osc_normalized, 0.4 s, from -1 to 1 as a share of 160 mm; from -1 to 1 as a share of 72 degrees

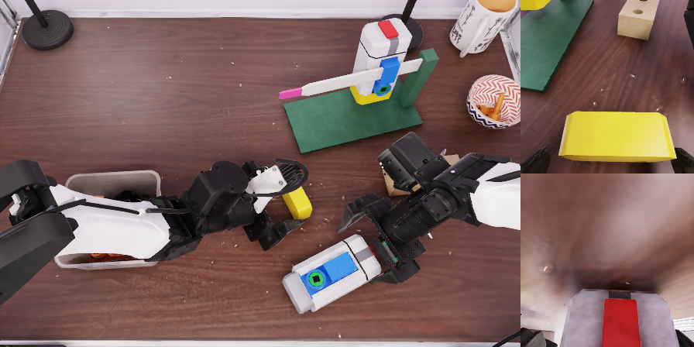R 179 -169 41, -22 46 -86, -87 -49 -5, 94. L 277 -46 34, 37 -77 -51, -90 -43 0, 94. Camera 3 0 723, 43 0 -90, 0 -100 0

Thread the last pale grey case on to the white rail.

[0.000, -0.002, -0.001, -0.002, -0.001, 0.002, -1.00, 0.003, -0.002, 0.000, 0.000, 0.000, 0.000, -1.00]
